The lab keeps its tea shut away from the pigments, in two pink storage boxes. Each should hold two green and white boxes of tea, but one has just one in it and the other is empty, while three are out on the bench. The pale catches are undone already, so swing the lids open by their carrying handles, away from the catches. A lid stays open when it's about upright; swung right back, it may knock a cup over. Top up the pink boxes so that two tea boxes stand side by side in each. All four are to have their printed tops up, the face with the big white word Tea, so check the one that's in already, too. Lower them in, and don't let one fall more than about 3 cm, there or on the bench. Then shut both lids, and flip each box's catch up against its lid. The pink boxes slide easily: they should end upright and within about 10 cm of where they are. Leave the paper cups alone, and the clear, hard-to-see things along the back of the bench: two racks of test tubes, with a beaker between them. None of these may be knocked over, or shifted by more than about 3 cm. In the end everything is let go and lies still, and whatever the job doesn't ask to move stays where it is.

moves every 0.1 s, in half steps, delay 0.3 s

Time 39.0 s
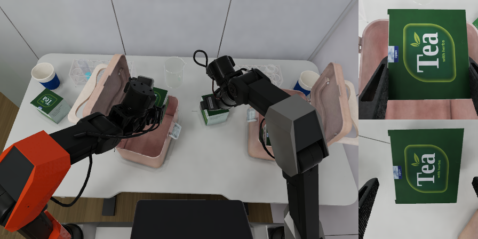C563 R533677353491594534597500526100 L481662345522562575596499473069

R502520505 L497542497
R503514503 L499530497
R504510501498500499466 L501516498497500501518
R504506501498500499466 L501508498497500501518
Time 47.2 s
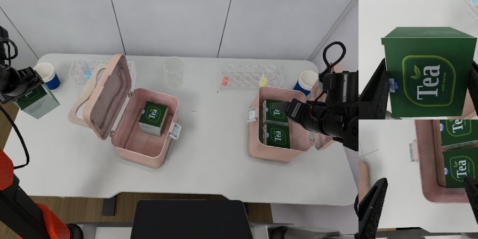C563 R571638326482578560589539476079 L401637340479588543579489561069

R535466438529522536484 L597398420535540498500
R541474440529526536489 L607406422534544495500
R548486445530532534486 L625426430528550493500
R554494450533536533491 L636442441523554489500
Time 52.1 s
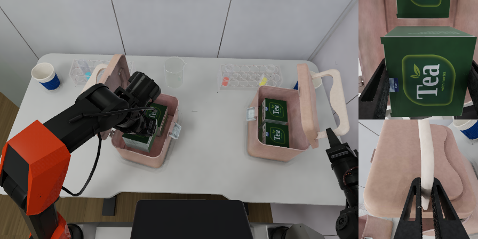C563 R594639316501520598576563486009 L475663325510594533596500472069

R454526504491494454491 L499540497
R456530505491494454491 L501540498
R458536504489496454491 L501542496
R460540505489496454491 L499544496
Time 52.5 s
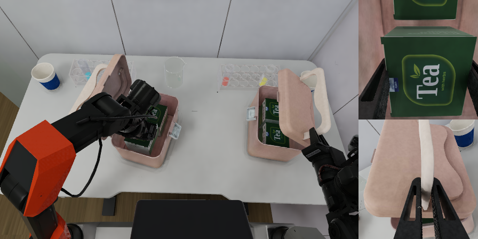C563 R587642317508523597591538484009 L475669325510594534596499472069

R464542504489496455491 L499544496
R469542504489496455491 L499542497499498502507
R476536502490498464492 L501534498
R483530500492498474492 L501528498
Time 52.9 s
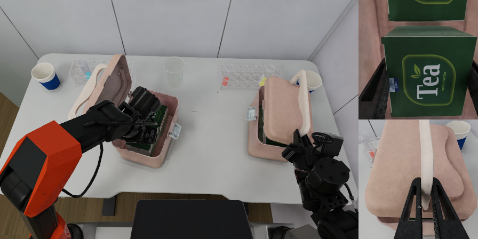C563 R581647318515524596598507483009 L475676325511593534596499472069

R492516499497498486528 L501516498497500501518
R496512499496498494528 L501508498497500501518
R499508497497498497521 L501504498500500500512
L501506498
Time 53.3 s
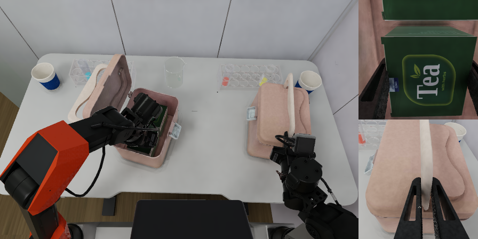C563 R577652318520524595597485483011 L474681325509594534596500472072

L499506497
L499504497
hold
R496498492 L498486493
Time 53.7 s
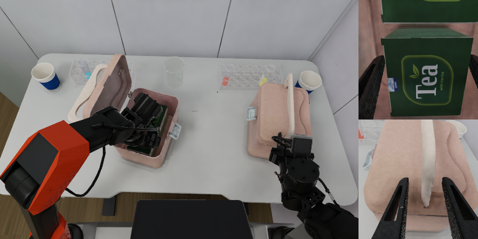C563 R577653318521525595597483484035 L475681325510593535596500472087

R497496486 L497468486
R495490473 L494434476
R492486463 L494408470
R478482462503498503500 L498394463509498486500
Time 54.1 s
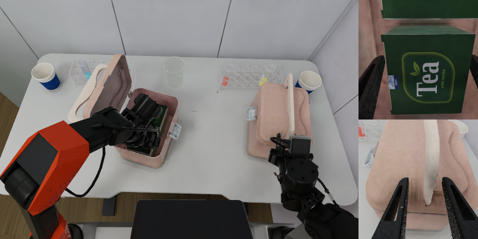C563 R576654316520526594597481485035 L474680324509594533596501472087

R466484464505494504500 L503390456515496476500
R440484483506492502500 L494388447522492457500
R421486495506492502500 L488388440526490441500
R401492520504496499513 L457398444527484427481
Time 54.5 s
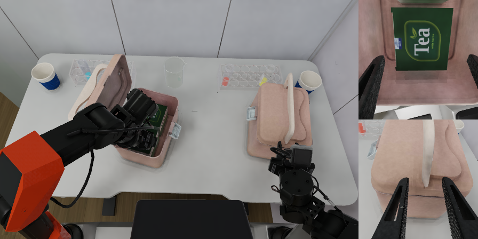C563 R574652310521526594597482484035 L473665318513592537596497474087

R398498535503502499513 L436408453527482420481
R405508551502510501519 L414444469520474422472
R416516557501514503512 L409470480513470424481
R437530558501516504512 L411500493505468434481
